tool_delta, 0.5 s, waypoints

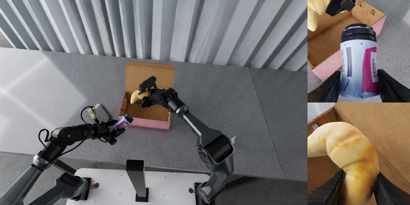R -11 704 499, -38 78 50, 76 -4 65, 36. L -132 658 317, 62 62 48, 64 -4 -77, 47. Camera 834, 2 83 56, 100 -3 0

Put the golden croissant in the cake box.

R509494512503504504494 L511588547467520528495
